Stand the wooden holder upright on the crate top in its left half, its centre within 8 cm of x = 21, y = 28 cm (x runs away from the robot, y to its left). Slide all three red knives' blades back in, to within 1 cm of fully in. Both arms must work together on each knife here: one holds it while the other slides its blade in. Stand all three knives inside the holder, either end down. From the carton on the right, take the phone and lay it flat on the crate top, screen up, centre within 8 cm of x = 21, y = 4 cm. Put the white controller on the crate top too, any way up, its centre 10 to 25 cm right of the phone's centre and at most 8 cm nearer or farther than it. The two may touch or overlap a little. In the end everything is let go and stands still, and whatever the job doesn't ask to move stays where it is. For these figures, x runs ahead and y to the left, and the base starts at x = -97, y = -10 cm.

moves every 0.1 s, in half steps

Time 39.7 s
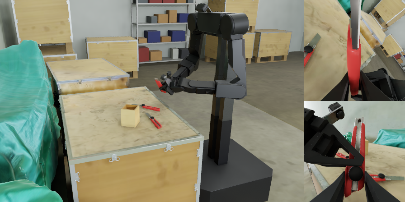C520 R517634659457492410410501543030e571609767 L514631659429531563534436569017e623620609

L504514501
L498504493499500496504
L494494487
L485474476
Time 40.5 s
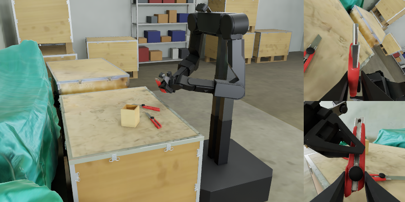C520 R518634659457492410410501543030e571609767 L512626656432534565532434568020e621620608

L480468467498498506500
L482472468
L482472468498496506500
L483474471498496506500
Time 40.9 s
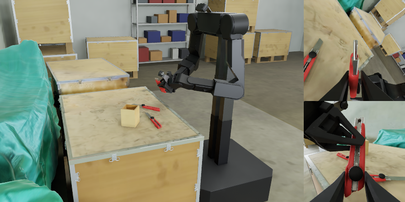C520 R518634659457492410410501543030e571609767 L511624654431533565532434568020e619620607

L484476473
L483474471
L482476472498496506500
L485482476496496505500
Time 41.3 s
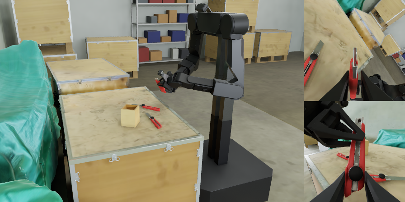C520 R518634659457492410410501543030e571609767 L510622653431533565532434568020e618620607

L488488479
L490486481
L490486481
L490486481
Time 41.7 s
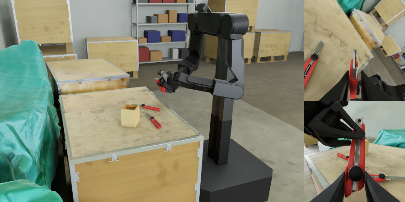C520 R518634659457492410410501543030e571609767 L510621652431533564532434568020e618620606

L491490482
L495496490
L499500496
hold
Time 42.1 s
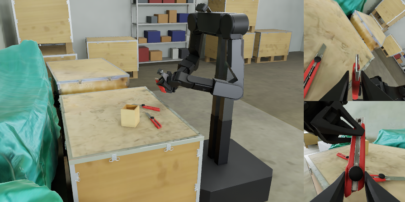C520 R518634659457492410410501543030e571609767 L509620651430533563532435569020e618620606

hold
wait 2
R500502500 L500502500500500500479
R500500500 L500502500500500500479
L498502499500500500488
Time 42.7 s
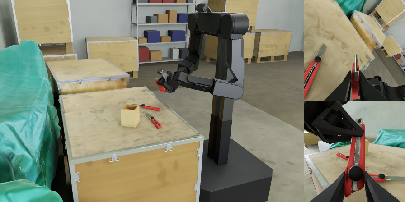C520 R518634659457492410410501543030e571609767 L509620651430533563532436569012e618620605

R500502500 L498502499500500500488
R500500500499500502521 L498502499500500500488
R500500500500500500521
R500502500500500500516
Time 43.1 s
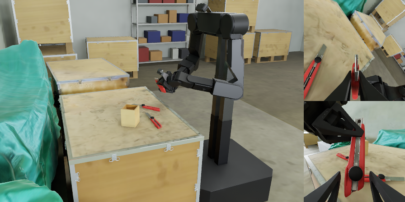C520 R517634659457492410410501543049e571609767 L509620651430533563533436569012e617620605

R503504499
R505506504 L499496497
R507510511 L496488494
R512516519501500496500 L489472483
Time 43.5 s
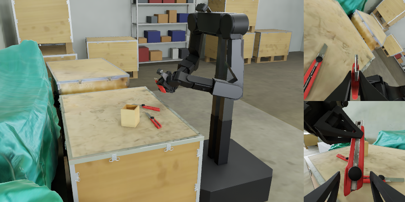C520 R517633660457490410410500543049e571609768 L508620650431534563532435569012e617620605

R515520529502500494500 L483456477499500504490
R515512535504498482491 L475454462490496509490
R513502534506494472491 L471456456487494512490
R506476530504492472495 L472466448481492512490
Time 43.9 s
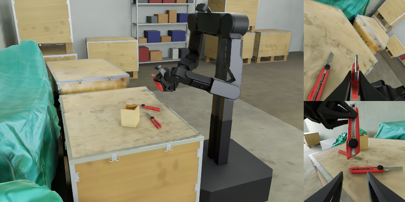C520 R518635665458499409410513542040e571605773 L503612642427535559532442575012e612619601

R500464525502492469500 L469472444476492513490
R503462522502492469500 L469472442476492515490
R505464523502492469500 L468472442478492515490
R507464522503492467500 L468478442478492513490
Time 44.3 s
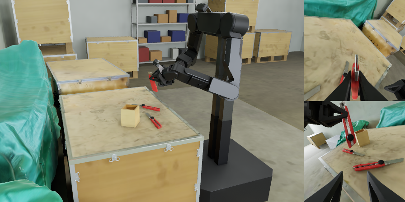C520 R516628670463511408414534538040e568600779 L497607630420537548532458585012e607616594

R505464523503490467500 L466486441477492511490
R505462523502490469500 L464494440480492510490
R501464522504492470500 L465498439480492510490
R500464517504492472500 L466502439480492508490
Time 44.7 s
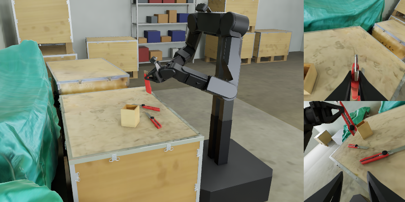C520 R516623674473522406424555535040e565593785 L490604618415536538530475592012e603613588

R500466513501492479500 L471502445483494507490
R497472509500496487500 L476504460488496504490
R498484506501498492500 L482506468490496505490
R503488503500496494500 L484506473490496505490
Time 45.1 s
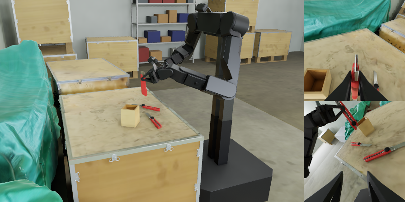C520 R516619676477526406430562534040e563590788 L485603611412535532528485595012e601611584

R501490503499498496500 L488506474493496502490
R499492504499498496500 L488504479493498502490
R502494501 L489502483493498502490
R499496502 L492506487
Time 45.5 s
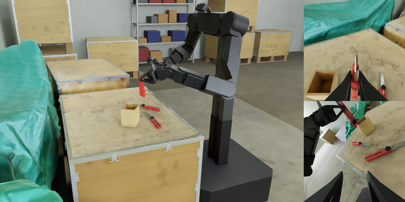C520 R515618677479526406431564534040e562589788 L483603607411535529527489596012e600610582

R502496501 L493506489497498501490
L493506489496498501490
R502496501 L492504487495498502490
R503496499 L493502489
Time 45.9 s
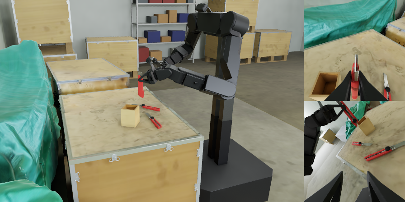C520 R515618677479526406431564533040e562589788 L482603605410534527526492596012e599609581

L498506495
L499506497
L498506499
L498504499
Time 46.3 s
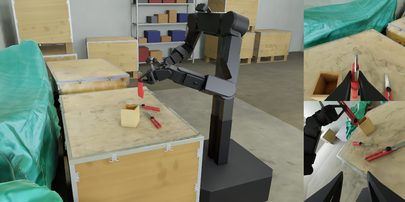C520 R515617677479526406431564533040e562589789 L482603604410534527526492596012e599609581

L500504500
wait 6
L493502489
L487502478
L472500458
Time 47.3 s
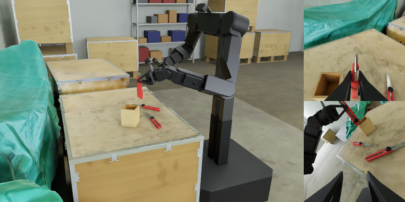C520 R515617677479526406431564533040e562589789 L480603602410534527527493596012e598608580

L466496446
L463500438
L465502439
L467506444
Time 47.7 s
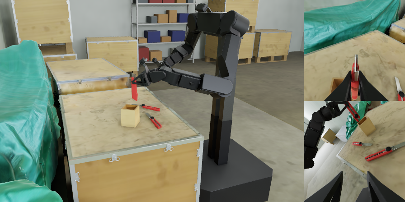C520 R515617677479526406431564533040e562589789 L473603592410534527527493596012e592604575

L471506449
L476508460
L480508465
L487508476
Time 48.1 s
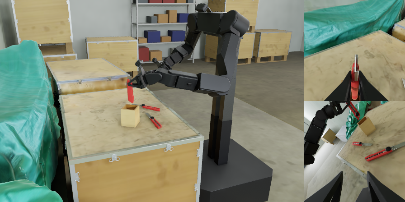C520 R515617677479526406431564533040e562589789 L469603585410534527526493596012e589600572

L490504481
L495502490
L498500495
L500506500
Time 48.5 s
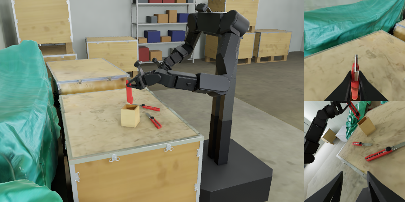C520 R515617677479526406431564533040e562589789 L468604584410534527526493596012e588600571

L500510500
L500524500
L502534501
L502544501
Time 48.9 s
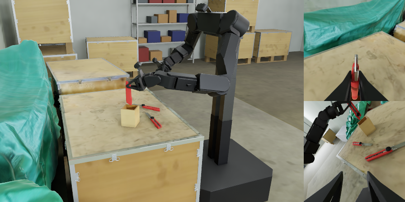C520 R515617677479526406431564533040e562589789 L467605583409532526525493596012e588600571

L502550501
L498558499
L496566501
L496574501500500494490
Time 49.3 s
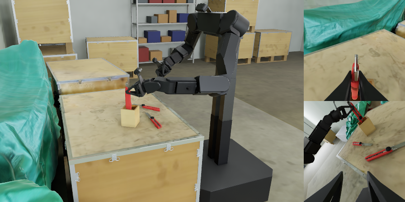C520 R515617677479526406431564533040e562589789 L467614580409533526525493597012e587600571

L495570502
L496564511
L495558515
L497542514
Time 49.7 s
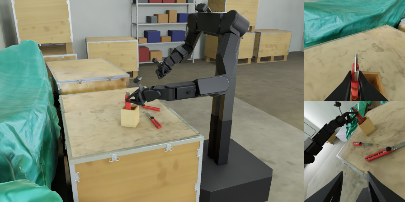C520 R515617677479526406431564533040e562589789 L467624579409534525524493597012e587600572

L497534514
L495528513
L495530515
L491524514
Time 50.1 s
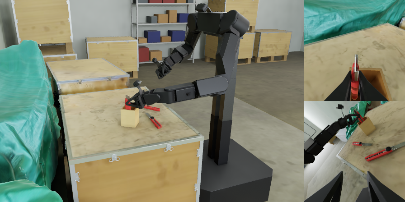C520 R515617677479526406431564533040e562589789 L466628579409534525524493597012e585600573

L487518512
L483514513
L487510512
L489510513
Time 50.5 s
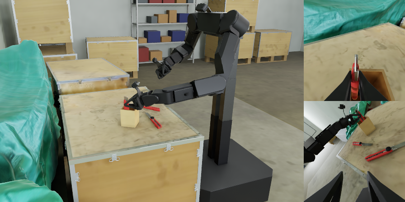C520 R515617677479526406431564533040e562589789 L464629579409534525524493597012e583599573

L487510512
L486508514
L490506516
L497506516
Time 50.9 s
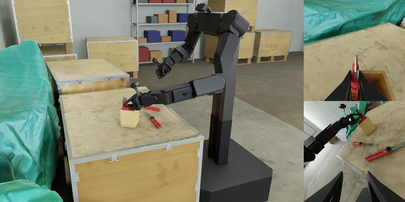C520 R515617677479526406431564533040e562589789 L463630578409534525524492597012e582598573

L497506514
L497506514
L497506514
L498504512
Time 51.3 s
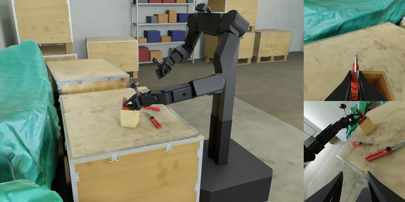C520 R515617677479526406431564533040e562589789 L463630580410534526525492597012e581598573

L497502508
L499502504
hold
L499500502500500500514
L499500502500500500514
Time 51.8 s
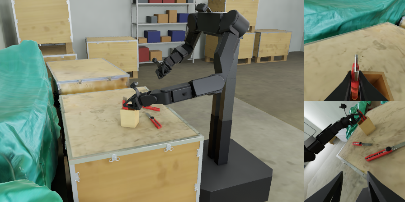C520 R515617677479526406431564533040e562589789 L463630580410534526525493596018e581598573

L499500502500500500512
hold
L507498498
L514496496
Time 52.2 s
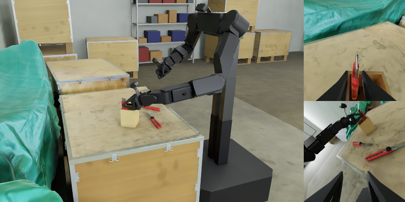C520 R515617677479526406431564533040e562589789 L463630581410535527526493596024e582599573

L529488491
L544482484
L561486471
L566484468
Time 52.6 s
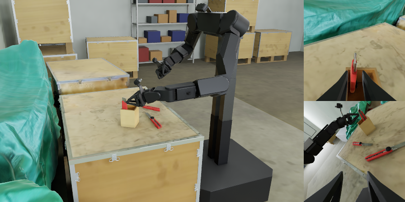C520 R515617677479526406431564533040e562589789 L469625580410535527526493596024e588600571

L563482473496504499500
L561486479494510498500
L558506480491518495527
L557528484489526490527
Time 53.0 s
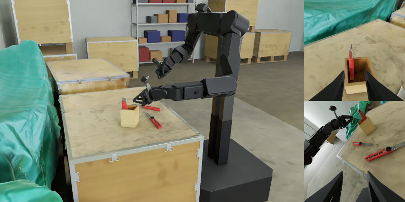C520 R515617677479526406431564533040e562589789 L479623578414537536537497593042e595598566

L554544485488530487516
L552554486486530485500
L545544482484530484500
L543540481484530486500
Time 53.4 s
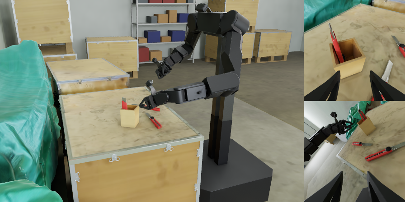C520 R515617677479526406431564533040e562589789 L489631580429548552559500580050e595591560

L543544481484530486500
L547544483484530484500
L546542484484530484500
L547540483486530486500
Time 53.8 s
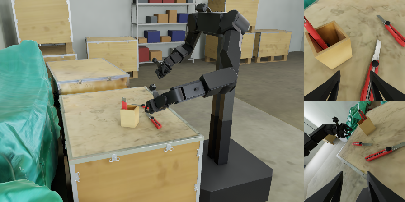C520 R515617677479526406431564533040e562589789 L497638580448559562578503563050e590585556

L546540484486530486500
L546540484486530486500
L529524485491518490500
L524524487493512491500
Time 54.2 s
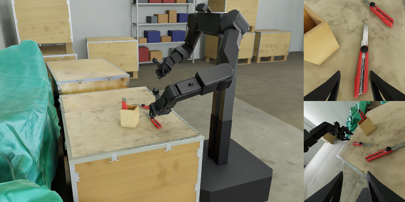C520 R515617677479526406431564533040e562589789 L503644580464567565588502547050e584579554

L526528488494512494500
L527530489493512491500
L517526489494506494500e485482495
L508522490e486486497
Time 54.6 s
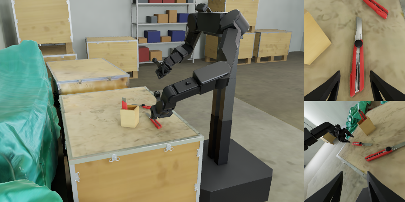C520 R515617677479526406431564533040e562589789 L506648580471570566592500540050e581577554

L511522487497502497500
L512524483
L508518488
L505516491
